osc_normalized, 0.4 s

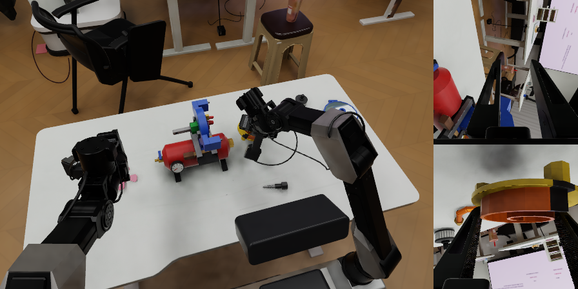R 464 -166 69, 54 -8 -84, 47 86 22, 66. L 416 235 233, 94 -6 -35, 35 -4 94, 27. Camera -51 109 805, 55 -16 -82, -27 -96 0

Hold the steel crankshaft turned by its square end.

[-0.021, 0.094, 0.049, 0.392, 0.097, -0.135, 0.49, 0.163, -0.212, 0.000, -0.195, -0.091, -0.354, 0.42]
